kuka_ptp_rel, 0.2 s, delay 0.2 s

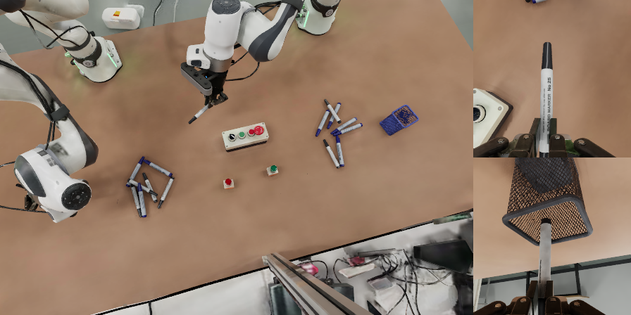R joints -3 31 3 -102 -51 96 -40, 546 -724 162, -33 -76 -56, 91 -42 3, 12. L joints -50 26 -10 -106 9 149 -5, 389 -86 168, 17 -28 -95, -85 -52 0, 13. Camera 827 -93 951, -26 7 -96, 24 97 0

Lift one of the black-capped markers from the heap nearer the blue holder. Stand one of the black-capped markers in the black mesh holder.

R: PTP_REL {A1 0.00, A2 0.58, A3 -0.04, A4 0.05, A5 -0.12, A6 0.33, A7 0.40}
R: GRIP(0.0)
L: GRIP(0.3)
